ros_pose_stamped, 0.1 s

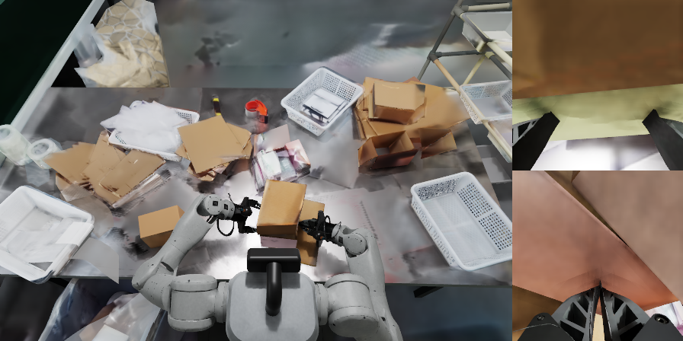R 374 -127 120, 44 78 -43, 71 -1 70, 4. L 391 22 117, 7 -81 -59, -96 10 -25, 82. Camera -149 24 1281, 56 2 -83, 2 -100 -1
right_pose: {position: {x: 0.3738, y: -0.1268, z: 0.1201}, orientation: {x: -0.475, y: -0.701, z: -0.530, w: 0.043}}
right_gripper: {position: 0.0041}
left_pose: {position: {x: 0.3906, y: 0.0220, z: 0.1169}, orientation: {x: 0.553, y: -0.699, z: 0.378, w: 0.250}}
left_gripper: {position: 0.0822}

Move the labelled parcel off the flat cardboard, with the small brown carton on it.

right_pose: {position: {x: 0.3703, y: -0.1059, z: 0.1238}, orientation: {x: -0.461, y: -0.706, z: -0.535, w: 0.057}}
left_pose: {position: {x: 0.3815, y: 0.0223, z: 0.1224}, orientation: {x: 0.550, y: -0.693, z: 0.387, w: 0.258}}
